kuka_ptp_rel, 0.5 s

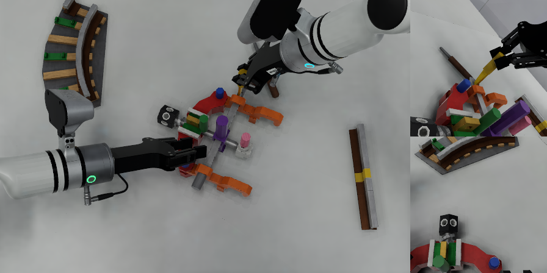R joints 65 96 43 40 -79 48 -47, 475 -49 111, 22 45 -87, 90 -43 0, 15. L joints -38 -93 -13 -50 -19 -42 101, 355 35 91, 30 -85 -44, -56 -53 64, 35. Camera 110 14 790, 35 0 -93, 0 -100 0

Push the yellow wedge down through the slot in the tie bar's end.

R: PTP_REL {A1 0.24, A2 0.52, A3 0.26, A4 -1.05, A5 0.24, A6 0.08, A7 -0.69}
R: GRIP(0.0)
L: GRIP(35.9)
